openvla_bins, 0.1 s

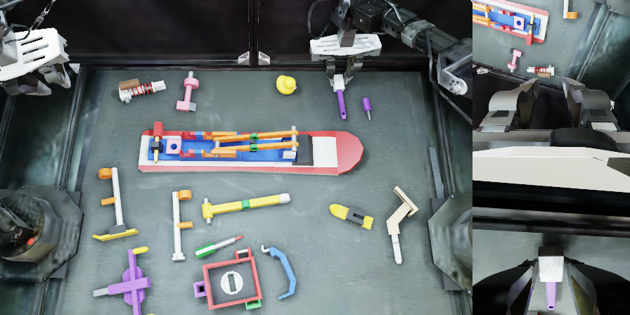R 246 -187 943, 7 56 83, 100 -7 -3, 23. L -304 -120 659, 17 16 97, -96 26 13, 29. Camera 849, -4 -35 -94

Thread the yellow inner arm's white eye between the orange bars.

128 124 116 129 128 127 0 136 128 133 131 131 137 155
